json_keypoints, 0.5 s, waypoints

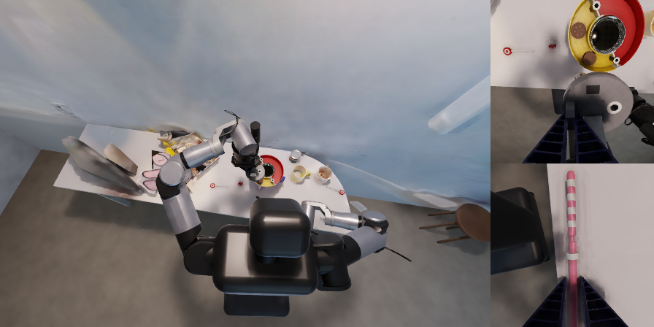R 194 -161 15, 5 27 -96, 98 -19 0, 19. L 366 59 361, -1 -8 -100, -3 -100 8, 10. Camera -1 53 1270, 40 2 -92, 2 -100 -1
{"right": {"points": [187.2, -193.6, 130.0, 174.4, -157.0, 14.7, 213.1, -164.5, 14.8]}, "left": {"points": [366.4, 68.6, 480.4, 365.3, 44.5, 361.9, 366.1, 74.5, 359.6]}}

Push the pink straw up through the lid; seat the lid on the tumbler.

{"right": {"points": [186.3, -194.4, 131.7, 184.0, -158.8, 16.7, 203.6, -162.7, 16.9]}, "left": {"points": [355.0, 148.9, 366.2, 335.8, 70.8, 276.6, 334.8, 87.0, 264.9]}}
